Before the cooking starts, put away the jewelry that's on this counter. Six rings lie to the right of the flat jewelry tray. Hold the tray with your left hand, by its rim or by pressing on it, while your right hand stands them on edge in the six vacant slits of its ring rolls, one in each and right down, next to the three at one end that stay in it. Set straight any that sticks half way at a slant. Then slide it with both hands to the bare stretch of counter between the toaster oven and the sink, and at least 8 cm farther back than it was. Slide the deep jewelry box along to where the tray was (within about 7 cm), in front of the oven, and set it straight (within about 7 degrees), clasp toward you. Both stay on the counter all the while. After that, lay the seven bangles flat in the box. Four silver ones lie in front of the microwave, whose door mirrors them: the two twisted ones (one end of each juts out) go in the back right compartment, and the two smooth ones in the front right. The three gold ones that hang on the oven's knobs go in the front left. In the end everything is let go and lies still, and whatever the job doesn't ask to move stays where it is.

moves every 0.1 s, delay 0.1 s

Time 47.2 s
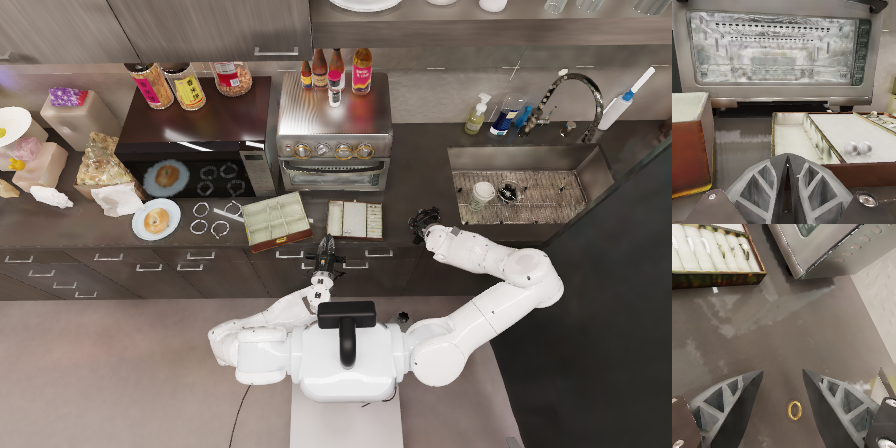C562 R578796417483563576553441561033e617697320 L496803402512507599599500487000e421780300

R531512508502527537500
R529512508502525535500
R529512507502524533500
R521509505502517524500
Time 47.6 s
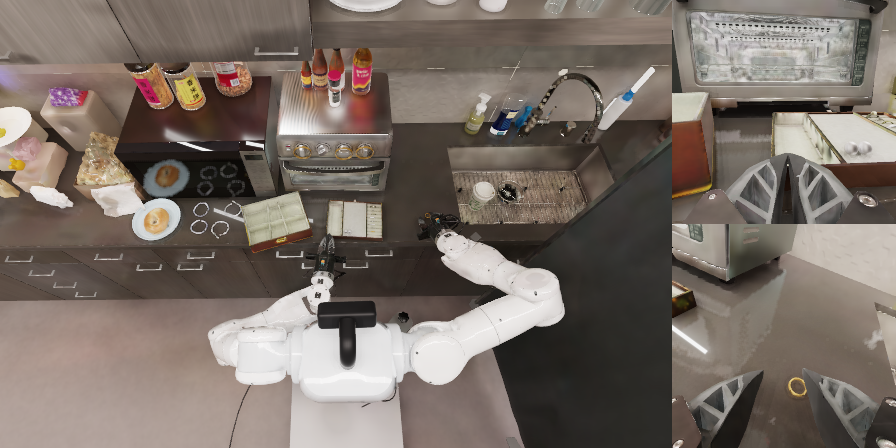C562 R588799421481552583590476535033e624710313 L496803402512507599599500487000e421780300

R514507503501511515500
R506503501500505507500
R503501500
hold
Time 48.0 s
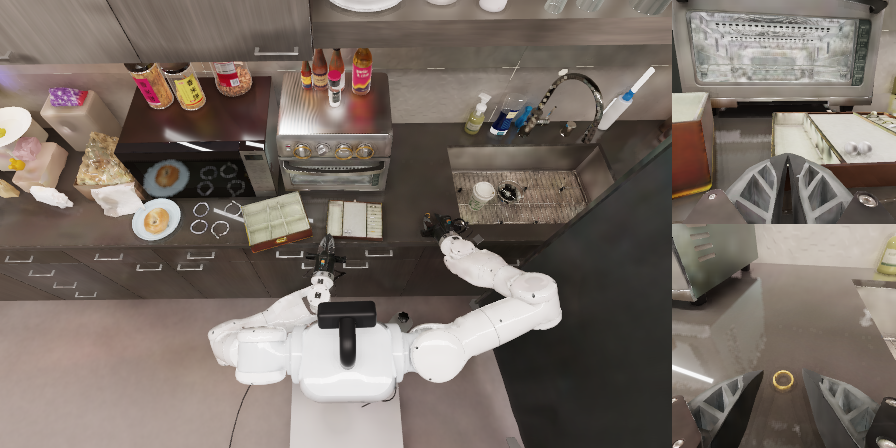C562 R594802422484547587598500518033e625715313 L496803402512507599599500487000e421780300

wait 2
R500510505
R499520509
R497520507
R499514504
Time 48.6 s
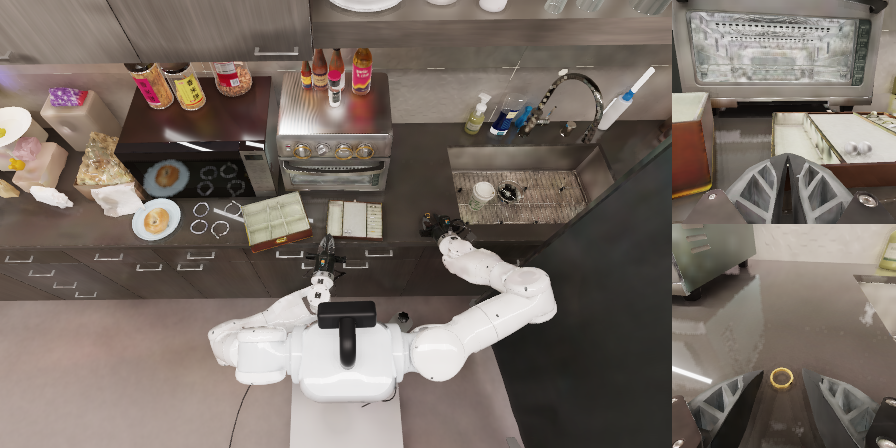C562 R594806424484547587598500518033e623716317 L496803402512507599599500487000e421780300

R499508502
R499505501
R499502500500500500481
R499502500500500500481
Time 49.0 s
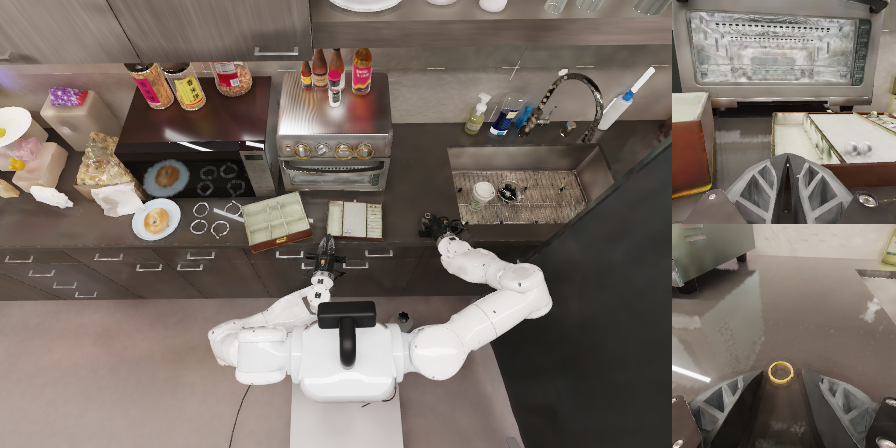C562 R594809425484547587598500518029e622718320 L496803402512507599599500487000e421780300

R499502499500500500490
R499502499500500500494
R499492499499500500494
R499482499499499500494
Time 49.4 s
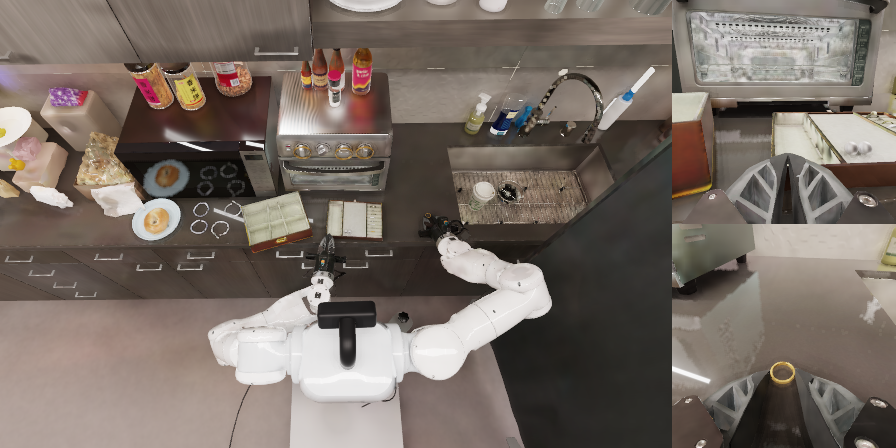C562 R594809425484546587598500517021e622718320 L496803402512507599599500487000e421780300

R500484501501500500504
R500494501
hold
hold
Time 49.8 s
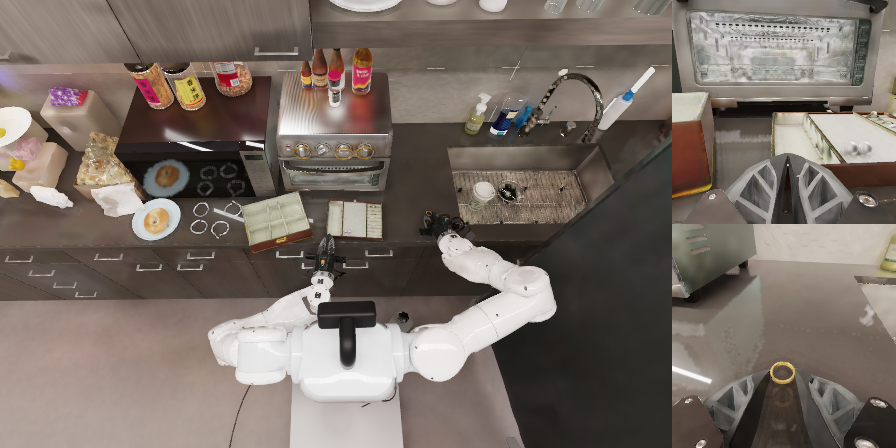C562 R594805425484547587598500518021e623716317 L496803402512507599599500487000e421780300

hold
R497493499500497496500
R495486498500495493500
R485484494499486479500
R475486490498477465500
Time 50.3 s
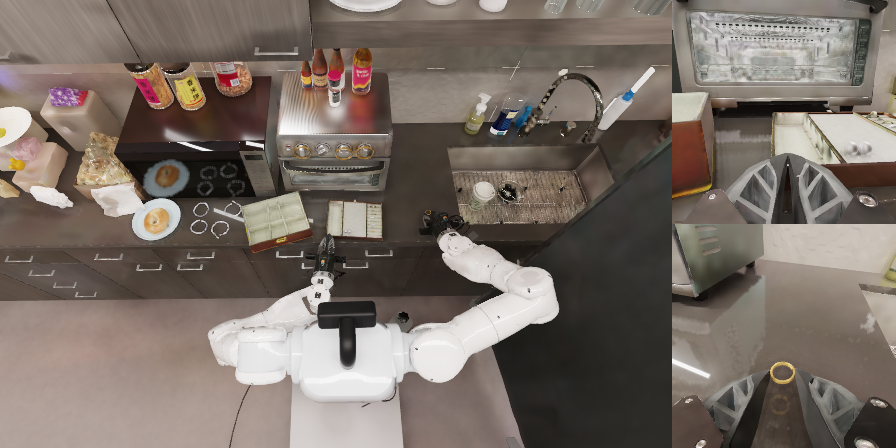C562 R592802424483549585596489525021e623713316 L496803402512507599599500487000e421780300

R469485489498473461500
R470486489497472461500
R470488488497472461500
R469489488498472462500
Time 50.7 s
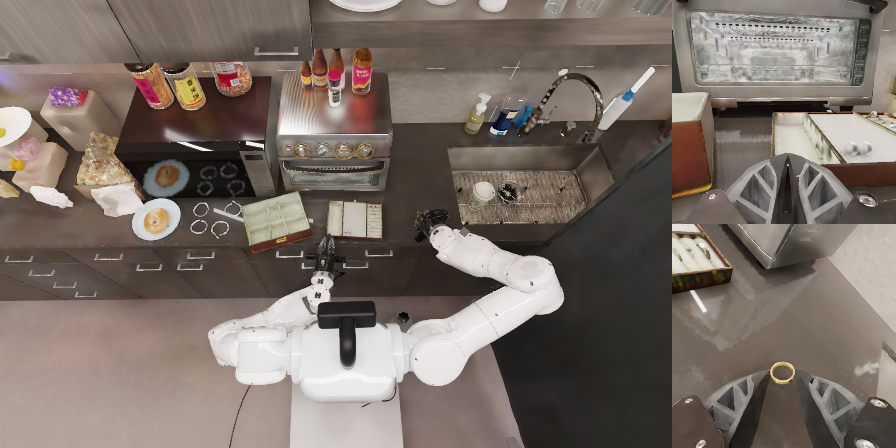C562 R581796419484562577560444557021e618700319 L496803402512507599599500487000e421780300

R469492487497470463500
R469493487496469464500
R470495487497468465500
R469498486496466466500
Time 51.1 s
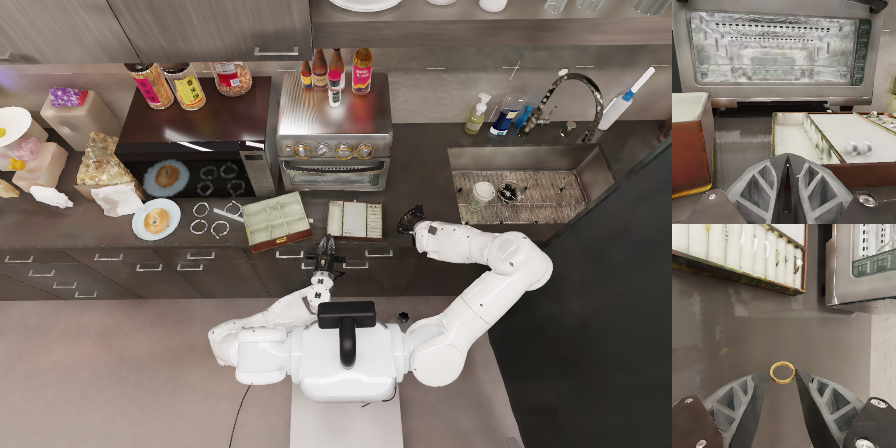C562 R568793414488572569494430571021e602683328 L496803402512507599599500487000e421780300

R469501485495465467500e435468517
R469501486495465468500e431473513
R469503485493464468500
R469504485493463469500
